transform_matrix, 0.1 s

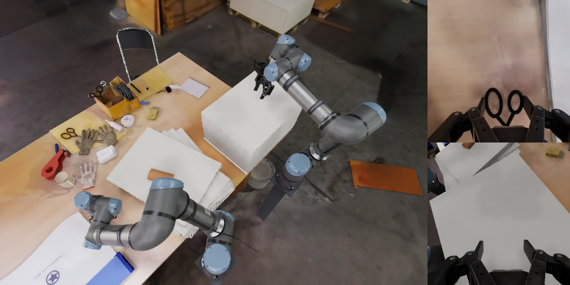R 394 -426 386, 5 39 -92, 87 -46 -15, 76. L 581 573 30, -1 0 -100, 6 100 0, 71. Camera -55 401 1351, 36 -38 -85, -72 -69 0
right matrix: 0.482 0.875 0.050 0.394 0.796 -0.461 0.391 -0.426 0.366 -0.149 -0.919 0.386; gripper: 0.076
left matrix: -0.998 0.064 -0.009 0.581 0.064 0.998 -0.003 0.573 0.009 -0.004 -1.000 0.030; gripper: 0.071

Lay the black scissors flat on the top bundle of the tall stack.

right matrix: 0.482 0.875 0.050 0.394 0.796 -0.461 0.392 -0.426 0.366 -0.149 -0.919 0.386
left matrix: -0.998 0.064 -0.009 0.581 0.064 0.998 -0.003 0.573 0.009 -0.004 -1.000 0.058; gripper: 0.032
